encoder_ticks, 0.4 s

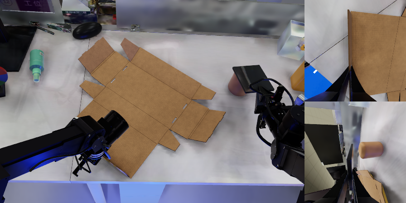R joints -15 102 48 44 -25 85, 491 -351 149, 96 18 -21, -20 -4 -98, 9. L joints -39 103 66 -44 -17 -96, 300 125 32, 26 14 -96, 84 -52 15, 2. Camera -4 -1 857, 51 -3 -86, 6 -100 7
1877,3214,2591,2547,1765,3019,9,1608,3214,2802,1544,1854,951,2

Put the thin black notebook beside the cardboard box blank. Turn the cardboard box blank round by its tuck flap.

1877,3214,2591,2547,1765,3019,0,1734,3182,2786,1619,1876,1318,0
